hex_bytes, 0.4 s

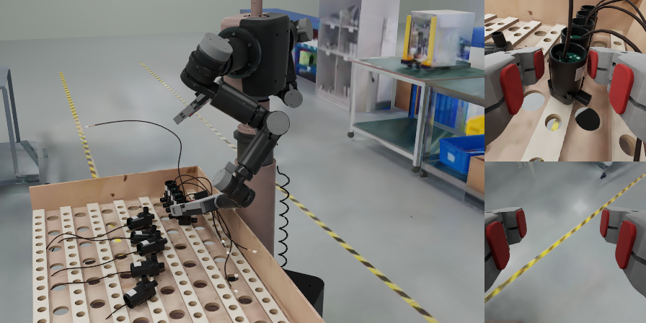R -284 703 2540, -70 65 29, 38 -1 93, 106. L -209 822 1779, -54 41 74, 81 1 59, 65. Base. Camera 896, 0 34 94, 100 0 0

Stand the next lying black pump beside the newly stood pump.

8008008008008008000008BB7CB79E7FB80D80F5A8800800800
